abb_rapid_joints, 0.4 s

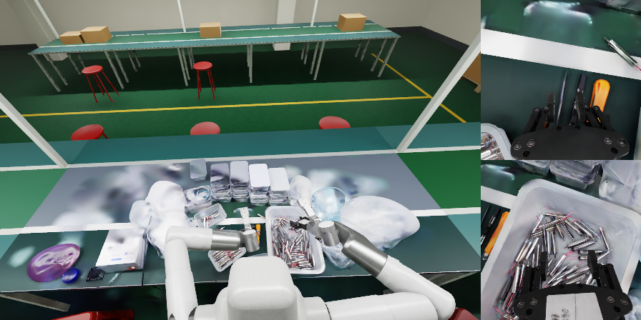R joints 112 85 -117 -130 112 38 -32, 420 -233 190, 62 23 -75, 35 -94 0, 50. L joints -82 17 108 -104 -133 -21 75, 451 16 60, 62 4 -79, 18 -98 9, 27. Camera -68 36 1161, 69 1 -72, -2 -100 -3
T_ROB_R: MoveAbsJ [112.2,84.5,-116.8,-129.9,112.2,38.5,-32.2], vmax, fine, tool0;
T_ROB_R: g_MoveTo 50.2;
T_ROB_L: MoveAbsJ [-81.9,17.5,108.5,-104.2,-132.7,-20.8,75.2], vmax, fine, tool0;
T_ROB_L: g_MoveTo 26.7;

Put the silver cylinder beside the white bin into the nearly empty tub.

T_ROB_R: g_MoveTo 49.6;
T_ROB_L: MoveAbsJ [-84.3,17.0,109.3,-104.7,-134.5,-21.6,75.0], vmax, fine, tool0;
T_ROB_L: g_MoveTo 29.0;
